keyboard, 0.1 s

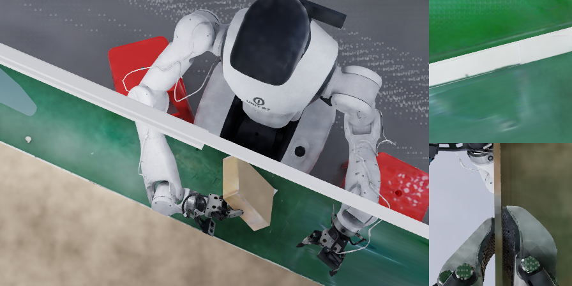R 85 1710 206, 98 3 -19, 14 57 81, 4. L 315 1729 52, -51 58 -63, -79 -1 62, 120. Camera 1905, 0 97 24, 100 0 0

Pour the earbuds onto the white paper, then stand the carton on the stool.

R> a8 f3 s1 i1 e1 l2 x4
